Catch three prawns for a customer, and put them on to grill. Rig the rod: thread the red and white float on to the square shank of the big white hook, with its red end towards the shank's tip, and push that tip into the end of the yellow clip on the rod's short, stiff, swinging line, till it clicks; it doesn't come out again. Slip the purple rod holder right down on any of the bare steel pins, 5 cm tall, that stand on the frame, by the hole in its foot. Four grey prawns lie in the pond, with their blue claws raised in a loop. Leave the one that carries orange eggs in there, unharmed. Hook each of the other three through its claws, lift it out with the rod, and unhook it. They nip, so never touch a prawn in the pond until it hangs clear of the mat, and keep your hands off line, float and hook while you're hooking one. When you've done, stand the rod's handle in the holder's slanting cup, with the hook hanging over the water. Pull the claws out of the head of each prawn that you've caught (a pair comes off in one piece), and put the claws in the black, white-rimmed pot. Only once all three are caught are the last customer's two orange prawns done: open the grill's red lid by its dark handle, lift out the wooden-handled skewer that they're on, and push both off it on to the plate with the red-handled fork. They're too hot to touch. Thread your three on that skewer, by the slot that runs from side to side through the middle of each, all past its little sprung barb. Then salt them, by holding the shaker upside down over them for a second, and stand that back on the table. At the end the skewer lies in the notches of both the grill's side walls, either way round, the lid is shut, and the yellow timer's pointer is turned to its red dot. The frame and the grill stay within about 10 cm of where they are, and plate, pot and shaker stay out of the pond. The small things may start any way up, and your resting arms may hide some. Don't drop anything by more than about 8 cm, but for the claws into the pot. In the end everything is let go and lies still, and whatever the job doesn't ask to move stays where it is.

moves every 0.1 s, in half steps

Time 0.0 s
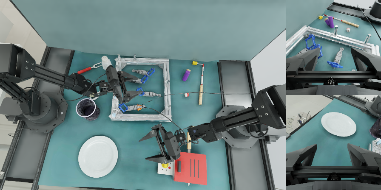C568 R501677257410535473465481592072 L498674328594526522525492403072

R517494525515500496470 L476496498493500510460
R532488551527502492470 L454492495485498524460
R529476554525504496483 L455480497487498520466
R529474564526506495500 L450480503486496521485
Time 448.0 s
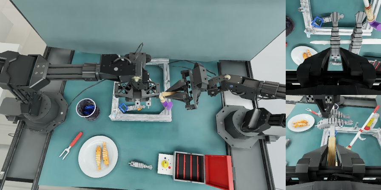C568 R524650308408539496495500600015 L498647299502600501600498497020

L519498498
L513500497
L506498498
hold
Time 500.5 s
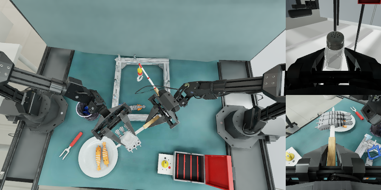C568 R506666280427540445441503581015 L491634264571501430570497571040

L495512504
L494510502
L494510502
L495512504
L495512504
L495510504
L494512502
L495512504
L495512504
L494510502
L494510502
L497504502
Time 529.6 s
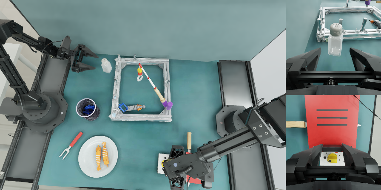C568 R540684243535594498488503401044 L438686369596523484484500401066

R494498509
R494498509500502497525
R494498509500502497525
R493496508499502498517
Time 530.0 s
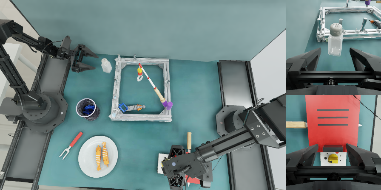C568 R540685243536593499487503401066 L438686369596523484484500401066

R494492505
R492492506
R494494505
R494492505
R494492505
R495492504
R495492504
R494492505
R494494505
R495494504
R495492504
R495494504
R495494504
R494492505
R495494504
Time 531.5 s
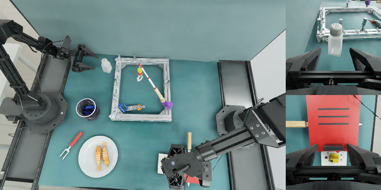C568 R539684244536593498487503401067 L438686369596523484484500401066

R497494502
R498496501
R498496501
R498496501
R498496501
R497496500
R498496501
R497496500
hold
R498496501
R499494498
hold
R484458502
R471422502
R471432505504518505460
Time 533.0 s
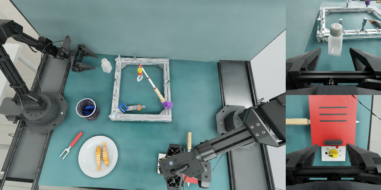C568 R537678244537593498485504401061 L438686369596523484484500401066

R476454505506534508460
R481476502507542510470
R483484501507544512489
R483488498507544512500
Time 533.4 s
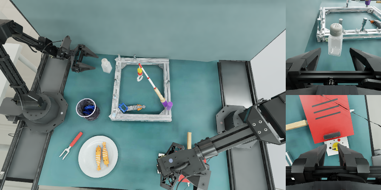C568 R534676245531595495461508408024 L438686369596523484484500401066

R490492500506544511500
R493494500507546510500
R491494502507546510500
R491494502507544510500
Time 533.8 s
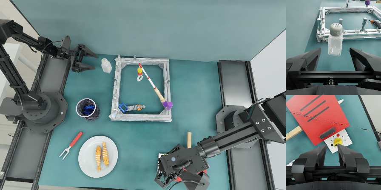C568 R532676244525597493436511424024 L438686369596523484484500401066

R492494503507544510500
R492494503507544510500
R494496502507544510500
R492494499507544510500
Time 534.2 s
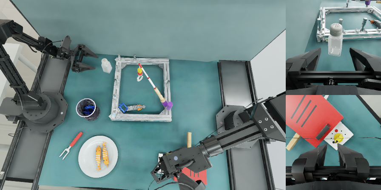C568 R531677245518598492416511447024 L438686369596523484484500401066

R494496499507542510500
R493494498509542511500
R494494495509542511500
R495494494507542512500
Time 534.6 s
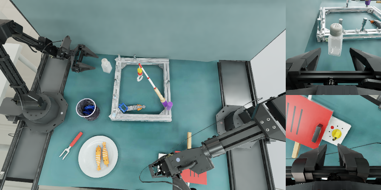C568 R529678246511599495404509474024 L438686369596523484484500401066

R494492495506540511500
R495494496507540510500
R494494495507542510500
R496500495506530508500
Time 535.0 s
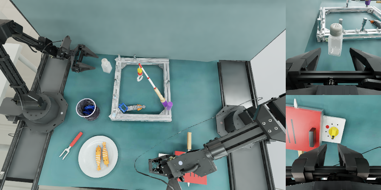C568 R528679245505600498400505501024 L438686369596523484484500401066

R499504496505518506500
R501508494504514505500
R501512494504514505500
R502512496502510503500
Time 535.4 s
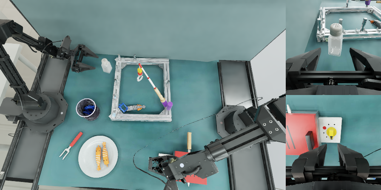C568 R527680245501600500401501512024 L438686369596523484484500401066

R504510495
R505506496
R505504496
R505504496
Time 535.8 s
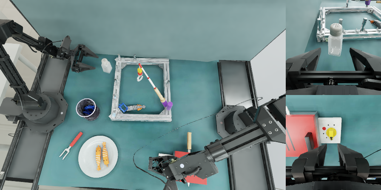C568 R527681245501600500401501513024 L438686369596523484484500401066

R503502498
R503504498
R503502498
R503502498
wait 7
R500520497500498500500
R499536496
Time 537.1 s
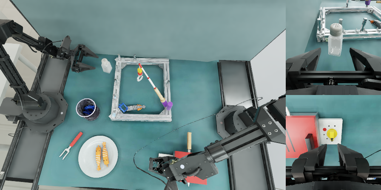C568 R528683245501600500401501513024 L438686369596523484484500401066

R499542496502494499500
R500538497
R499528498
R499522498
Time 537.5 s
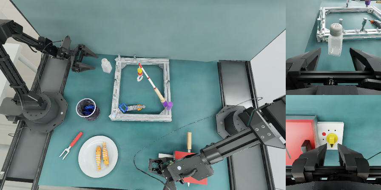C568 R527688244501600501401501511024 L438686369596523484484500401066

R500520500
R500520500
R500518500
R501520502
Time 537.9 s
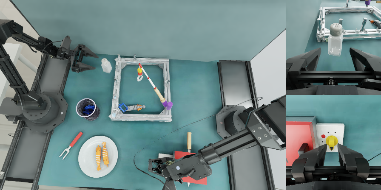C568 R527691244501600501401501511024 L438686369596523484484500401066

R501518502
R499510498
R500506500
hold
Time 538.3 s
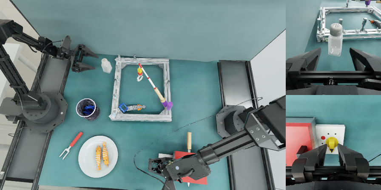C568 R527693244501600501401501511024 L438686369596523484484500401066

hold
hold
hold
hold
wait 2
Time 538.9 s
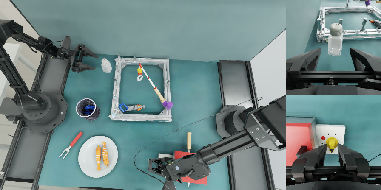C568 R527693244501600501401501510024 L438686369596523484484500401066

R500500500500498500483
R500500500500498500483
R500502500500500500492
R500500500500500500495
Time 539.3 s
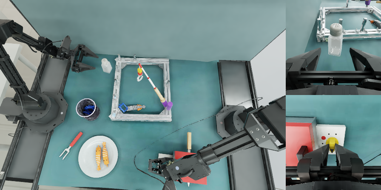C568 R528693244502600501401502510012 L438686369596523484484500401066

R498500501501500502495
R498500501501500502495
hold
hold
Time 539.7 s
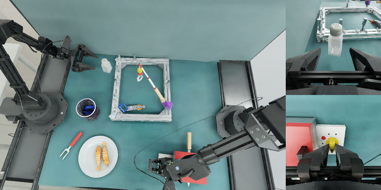C568 R528693244502600501401501510012 L438686369596523484484500401066

hold
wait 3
R500500500500530500490
R501502502500560500490
R498500501500578500490
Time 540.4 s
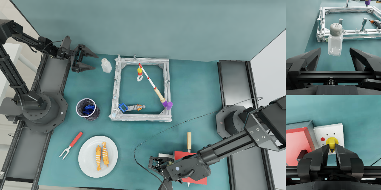C568 R528693244501600501405500533012 L438686369596523484484500401066

R498500501499582498490
R501500502499584498490
R500500500499584498490
R499500498499582498490
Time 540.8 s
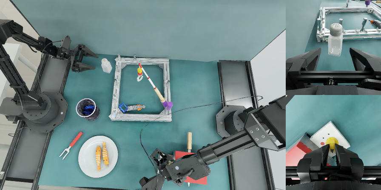C568 R528693243500600501435499576012 L438686369596523484484500401066

R500502500499582498490
R499500498499582498490
R500500497499582498490
R500500497499582498490
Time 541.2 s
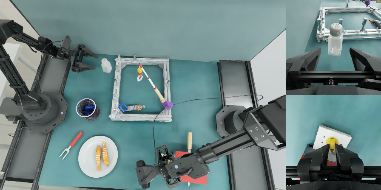C568 R528693242500600501483499598012 L438686369596523484484500401066

R499498496500582500490
R502500496499582498490
R501500494499582498490
R502500493499580498490
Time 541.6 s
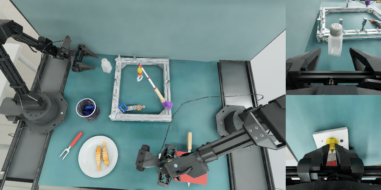C568 R527693242501600502535498594012 L438686369596523484484500401066

R502500493500582500490
R502500493500550500490
R501500494498520501490
R502500493
